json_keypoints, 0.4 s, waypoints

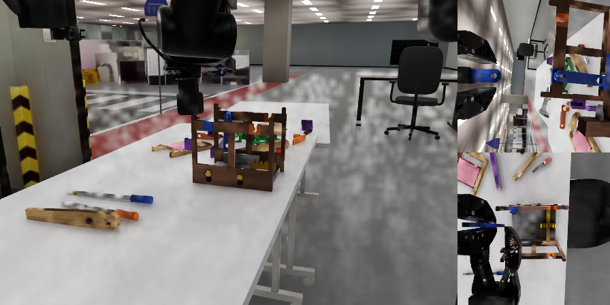R 470 -107 310, -7 22 -97, 6 98 21, 6. L 467 -86 269, -5 -98 -21, 100 -4 -8, 37. Camera 174 842 318, 27 -92 -27, -96 -28 0
{"right": {"points": [478.1, -133.4, 426.4, 468.9, -119.8, 306.8, 470.4, -94.6, 312.3]}, "left": {"points": [473.5, 31.4, 294.9, 495.3, -86.7, 266.9, 438.6, -84.5, 271.4]}}

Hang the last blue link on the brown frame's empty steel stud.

{"right": {"points": [478.1, -133.4, 426.4, 469.1, -117.0, 307.4, 470.2, -97.5, 311.7]}, "left": {"points": [476.5, 68.6, 301.9, 498.6, -49.5, 273.9, 441.4, -47.4, 278.4]}}
